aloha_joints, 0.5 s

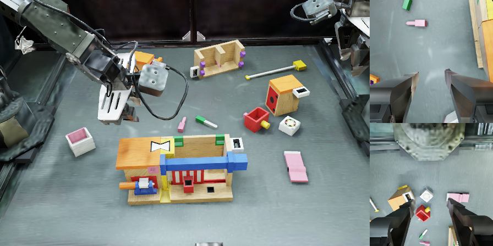R joints 0 -40 38 1 90 2, -4 -313 208, 0 0 -100, -100 1 0, 49. L joints -19 -4 33 28 54 -22, -29 134 113, 30 -28 -91, -92 16 -36, 33. Camera -562 8 586, 72 3 -70, 1 -100 -3
[-0.330, -0.073, 0.582, 0.481, 0.940, -0.391, 0.54, -0.002, -0.692, 0.666, 0.010, 1.566, 0.027, 0.81]

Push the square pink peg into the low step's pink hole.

[-0.206, 0.029, 0.450, 0.355, 0.987, -0.590, 0.55, -0.002, -0.692, 0.666, 0.010, 1.566, 0.027, 0.81]
